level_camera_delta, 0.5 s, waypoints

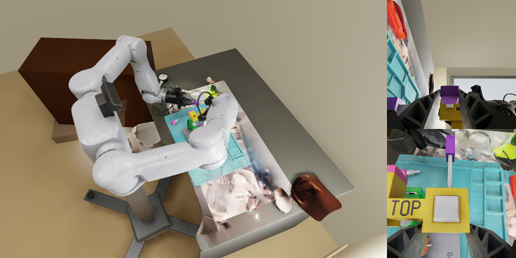R 65 973 759, -24 86 45, 88 0 48, 36. L 2 977 861, 96 -1 -28, -1 -100 2, 19. Camera 1118, 0 82 57, 100 0 0

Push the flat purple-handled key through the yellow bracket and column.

R500512500500500500484 L500500500500500500485
